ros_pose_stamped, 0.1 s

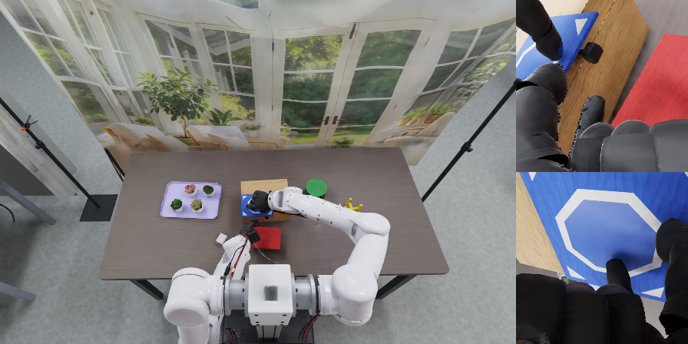R 462 37 143, -17 17 -97, -62 -78 -3, 38, tips 5 -119 197, 8 -172 195, -2 -123 118, 10 -123 107, 24 -120 99. L 394 47 131, 88 -47 0, 1 1 -100, 27, tips -21 122 197, -21 158 195, -28 122 116, -12 121 111, 6 120 103. Camera -180 16 1365, 57 1 -82, -1 -100 -2
right_pose: {position: {x: 0.4623, y: 0.0372, z: 0.1432}, orientation: {x: -0.938, y: 0.325, z: 0.111, w: 0.054}}
right_gripper: {position: 0.0384}
right_thumb: {thumb_x: 0.0054, thumb_y: -0.1193, thumb_z: 0.1972}
right_index: {index_x: 0.0080, index_y: -0.1718, index_z: 0.1952}
right_middle: {middle_x: -0.0025, middle_y: -0.1227, middle_z: 0.1183}
right_ring: {ring_x: 0.0100, ring_y: -0.1232, ring_z: 0.1073}
right_little: {little_x: 0.0236, little_y: -0.1204, little_z: 0.0991}
left_pose: {position: {x: 0.3941, y: 0.0469, z: 0.1310}, orientation: {x: -0.358, y: 0.610, z: -0.604, w: 0.368}}
left_gripper: {position: 0.0266}
left_thumb: {thumb_x: -0.0214, thumb_y: 0.1217, thumb_z: 0.1967}
left_index: {index_x: -0.0207, index_y: 0.1583, index_z: 0.1949}
left_middle: {middle_x: -0.0275, middle_y: 0.1223, middle_z: 0.1164}
left_ring: {ring_x: -0.0119, ring_y: 0.1205, ring_z: 0.1112}
left_little: {little_x: 0.0061, little_y: 0.1195, little_z: 0.1035}

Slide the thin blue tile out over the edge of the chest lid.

right_pose: {position: {x: 0.4543, y: 0.0377, z: 0.1389}, orientation: {x: -0.938, y: 0.322, z: 0.116, w: 0.048}}
right_gripper: {position: 0.0396}
right_thumb: {thumb_x: 0.0049, thumb_y: -0.1185, thumb_z: 0.1976}
right_index: {index_x: 0.0080, index_y: -0.1719, index_z: 0.1952}
left_pose: {position: {x: 0.3922, y: 0.0429, z: 0.1300}, orientation: {x: -0.363, y: 0.607, z: -0.605, w: 0.365}}
left_gripper: {position: 0.0256}
